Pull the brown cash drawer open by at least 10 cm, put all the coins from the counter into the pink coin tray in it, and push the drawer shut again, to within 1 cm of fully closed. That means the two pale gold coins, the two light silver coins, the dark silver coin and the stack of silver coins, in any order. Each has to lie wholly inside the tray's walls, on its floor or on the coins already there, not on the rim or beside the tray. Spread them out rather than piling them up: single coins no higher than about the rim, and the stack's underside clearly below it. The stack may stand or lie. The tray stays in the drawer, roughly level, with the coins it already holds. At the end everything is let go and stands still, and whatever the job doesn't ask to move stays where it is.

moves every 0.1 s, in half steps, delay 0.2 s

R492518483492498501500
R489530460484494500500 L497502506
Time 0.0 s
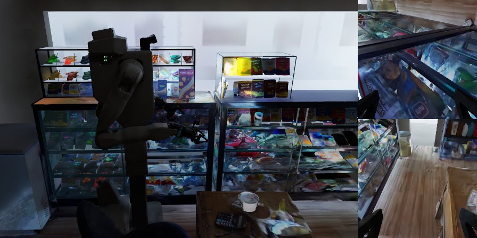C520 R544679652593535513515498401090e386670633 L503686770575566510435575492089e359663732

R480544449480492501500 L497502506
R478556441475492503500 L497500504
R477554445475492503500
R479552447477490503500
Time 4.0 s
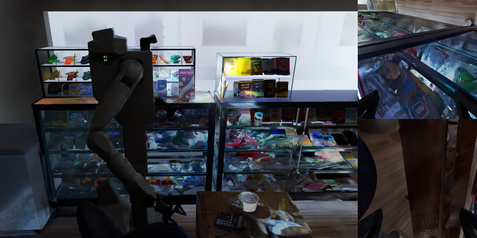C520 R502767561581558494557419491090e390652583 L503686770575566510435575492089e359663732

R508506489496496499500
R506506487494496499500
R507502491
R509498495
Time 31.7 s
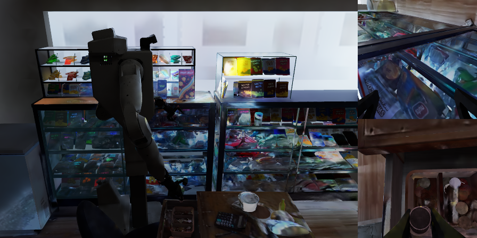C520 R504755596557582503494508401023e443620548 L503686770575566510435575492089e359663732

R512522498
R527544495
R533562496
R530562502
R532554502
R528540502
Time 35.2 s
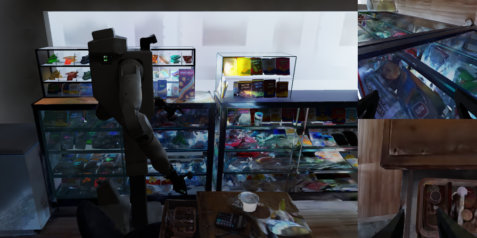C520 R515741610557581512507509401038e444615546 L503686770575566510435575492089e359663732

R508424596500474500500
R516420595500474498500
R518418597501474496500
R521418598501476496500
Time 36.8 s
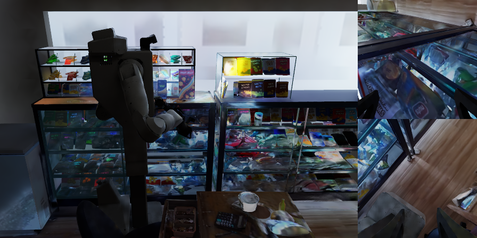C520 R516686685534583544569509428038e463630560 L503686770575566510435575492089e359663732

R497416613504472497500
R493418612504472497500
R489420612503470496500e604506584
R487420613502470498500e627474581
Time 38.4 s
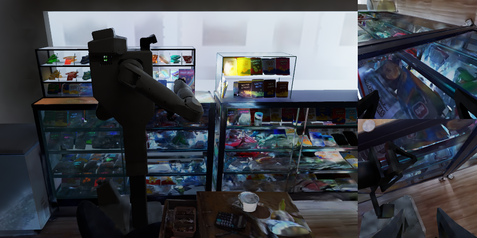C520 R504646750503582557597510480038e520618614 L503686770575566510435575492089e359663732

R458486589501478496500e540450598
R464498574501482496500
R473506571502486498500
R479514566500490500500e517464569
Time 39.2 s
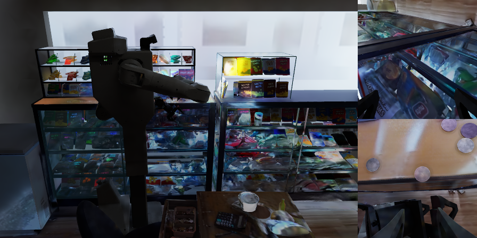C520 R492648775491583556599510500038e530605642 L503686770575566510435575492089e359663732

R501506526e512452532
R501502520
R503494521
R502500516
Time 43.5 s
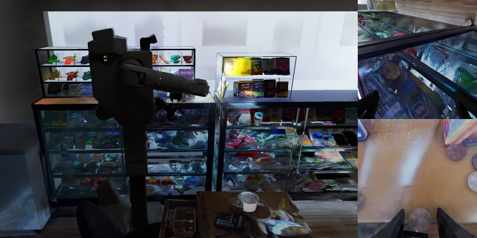C520 R494658788494581558600508500035e531602655 L503686770575566510435575492089e359663732

R496502499500498502492
R498502500500500500492
R500502498498502500492
R502490498498500500492
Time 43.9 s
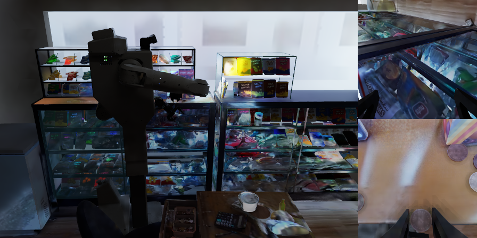C520 R493658788492581558600509500025e531602655 L503686770575566510435575492089e359663732

R504478499500500498493
R504460499500500498495
R500446502500500500506
R502458502
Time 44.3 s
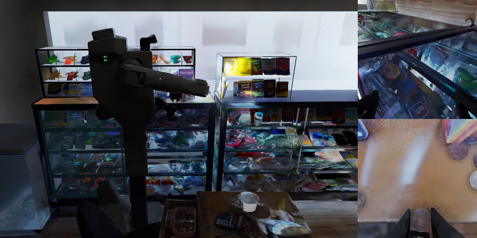C520 R492657787492582556600509500024e531602655 L503686770575566510435575492089e359663732

R507472505
R504490503
R502494500
R502494500
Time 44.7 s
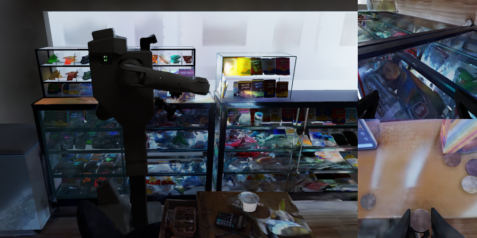C520 R493651788492582557600509500024e532599654 L503686770575566510435575492089e359663732

R502494500
R500496500
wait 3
R499488476
R500480452
R507476432
R516476427
R517476430500504498500
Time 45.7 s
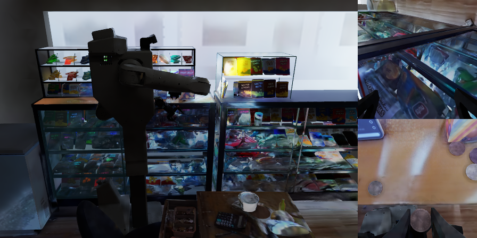C520 R491649780491582556599510501024e532598647 L503686770575566510435575492089e359663732

R521486430500510500500
R527494429500516500500e498488423
R531500429500518500500e494492423
R535500430500518500500
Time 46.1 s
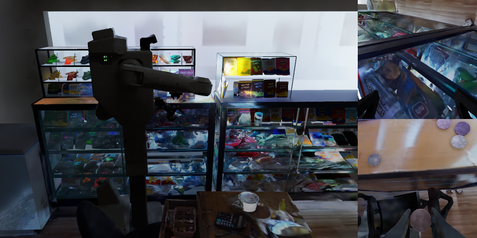C520 R496646765496582557599509493024e532595631 L503686770575566510435575492089e359663732

R533506430500518502500
R531508429500518502500
R529514431500518500500
R527520431500518500500e470534421
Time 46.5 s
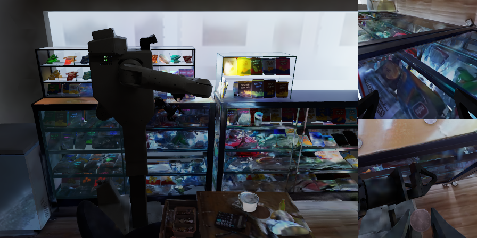C520 R503646751504582557598509481024e529596616 L503686770575566510435575492089e359663732

R525522431500518502500e464540423
R520536428499516504500
R521534430500516502500
R525528435500516500500
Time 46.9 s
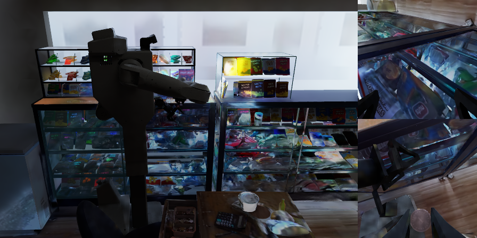C520 R506651739508583556595510472024e524599604 L503686770575566510435575492089e359663732

R522532436500516500500e453538431
R519540434500516502500e444548432
R509552429497516506500
R513548431497516504500
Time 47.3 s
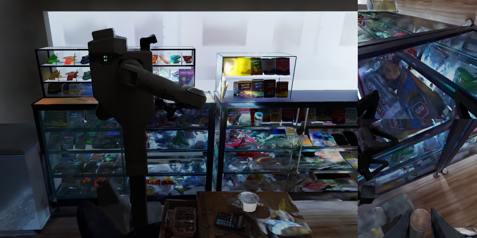C520 R511655728515582555592509462024e517603590 L503686770575566510435575492089e359663732

R517542436500518500500
R518538438500518500500e437536441
R513542435500518502500e431542443
R505552430497520504500e427538442
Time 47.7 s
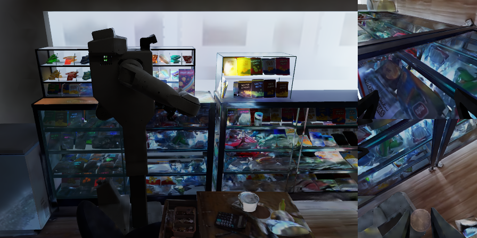C520 R515664714521582553586509451024e505609577 L503686770575566510435575492089e359663732

R504554426497522504500
R503548430500520502500
R505542434500518502500
R505542434500518502500e433514455
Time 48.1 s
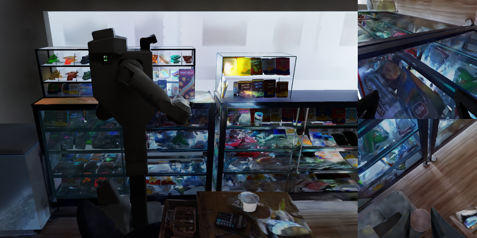C520 R517672701528583549579510439024e493613568 L503686770575566510435575492089e359663732

R505540434500518500500e431516457
R495550429500518502500e427510456
R492554422497518504500
R494548427497518504500
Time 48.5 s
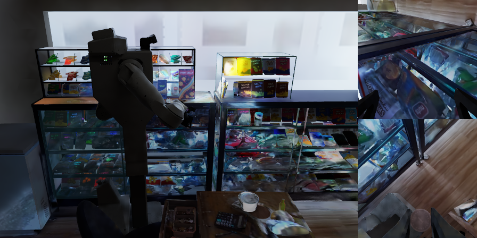C520 R518679688533583545571509430024e482613560 L503686770575566510435575492089e359663732

R499540431500516502500
R499540433500514502500
R499544429498516500500e446490469
R493546429498516502500e445490471
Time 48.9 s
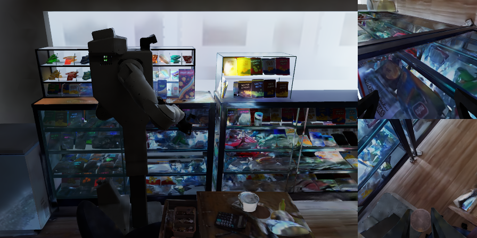C520 R518686676537583541563510423024e472611553 L503686770575566510435575492089e359663732

R487548428499516504500
R490548424498516502500
R495542427498514500500
R493538432500512500500
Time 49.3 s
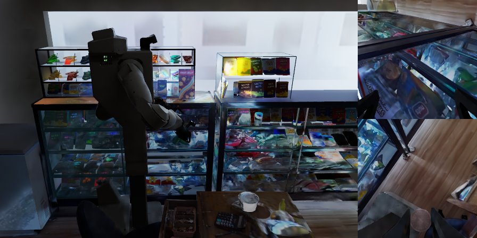C520 R517694663541583537555510417024e464607548 L503686770575566510435575492089e359663732

R489542432498514502500
R489544428498514502500
R491540432498514502500
R491540430498514502500
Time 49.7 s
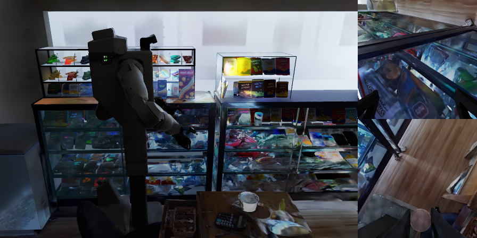C520 R516701650544584533547510412024e458603545 L503686770575566510435575492089e359663732

R489540430500516500500
R489540430500516500500
R487542430498516502500
R489540432498516502500
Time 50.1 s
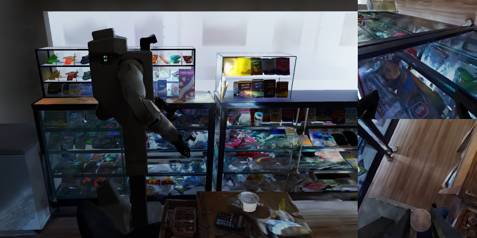C520 R514708639547583528538510408024e454600543 L503686770575566510435575492089e359663732

R488540434500514502500
R487540432500516502500
R487540428498516502500
R487540432498516502500
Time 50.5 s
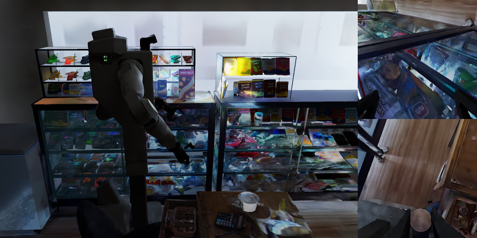C520 R513716624550584522527509404024e450597541 L503686770575566510435575492089e359663732

R489540432500516502500e480500495
R489540432500516502500e482500498
R482546425500518502500
R477552414497520504500
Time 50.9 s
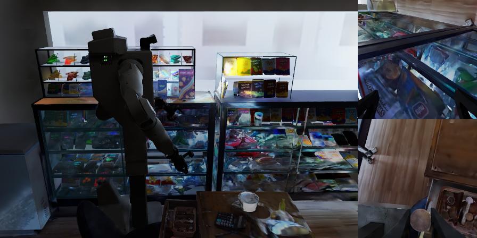C520 R512721615551584518519509402024e448596541 L503686770575566510435575492089e359663732

R478548418497518504500
R485540433500514502500
R490542438500514500500
R490546438500516500500
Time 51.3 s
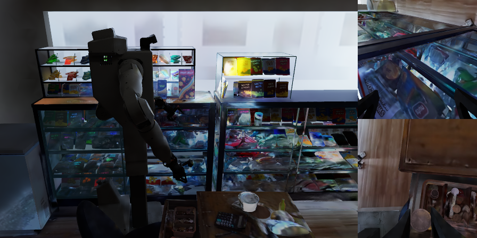C520 R510730598553584510505509401024e446597540 L503686770575566510435575492089e359663732

R486550438498516502500
R486554452500510502500
R489556460
R491554464500504500500
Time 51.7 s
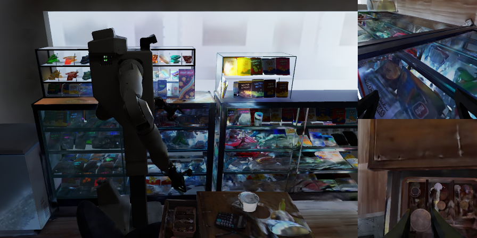C520 R508738587553585505496508400024e446599541 L503686770575566510435575492089e359663732

R489542474
R492536487
R495532489e493526507
R495530491e491524507
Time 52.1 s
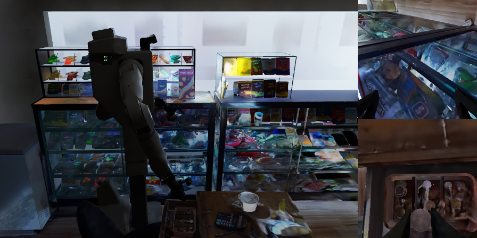C520 R507746581553585504495508400024e447603542 L503686770575566510435575492089e359663732

R485530490
R481528491
R488520496
R494518499
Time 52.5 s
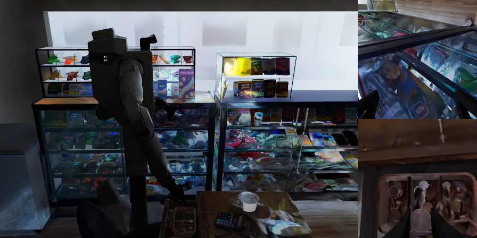C520 R507751578553585503494508400024e446607543 L503686770575566510435575492089e359663732

R494518497
R494518497
R494512499
R496508501
